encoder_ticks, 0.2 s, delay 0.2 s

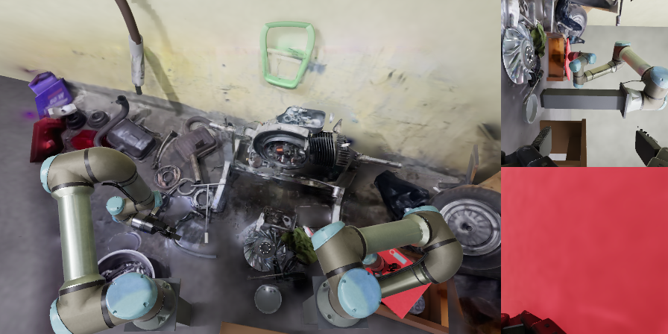R joints 15 17 108 -251 -104 -72, 178 -694 58, -8 -61 -79, 10 78 -62, 88. L joints 106 -13 97 -85 -144 -90, 307 310 259, -34 -94 0, 1 0 100, 88. Camera -114 -8 1547, 52 -1 -85, -1 -100 0
2218,2239,3271,-810,868,1231,88,3251,1900,3152,1086,406,1029,88

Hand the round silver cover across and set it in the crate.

2243,2259,3280,-833,853,1252,87,3251,1900,3152,1086,406,1029,88
